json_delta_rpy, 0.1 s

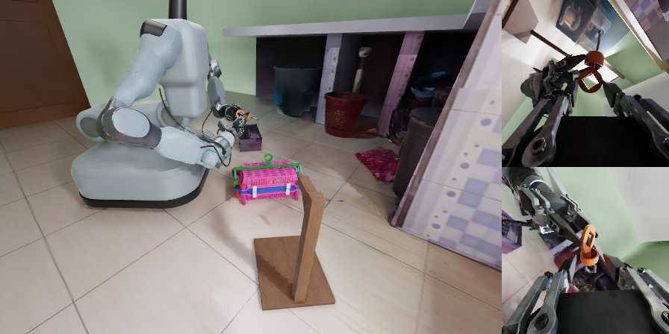R 279 -22 401, 47 82 31, 26 -47 85, 53. L 244 -6 414, 46 -87 16, 46 39 80, 44. Camera 328 -1060 712, -2 87 -49, 100 3 0

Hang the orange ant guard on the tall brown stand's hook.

{"right": {"position": {"x": 0.4, "y": 0.3, "z": 1.0}, "rotation": {"roll": -0.3, "pitch": 0.0, "yaw": 0.1}, "grip": 0.13}, "left": {"grip": 0.00}}
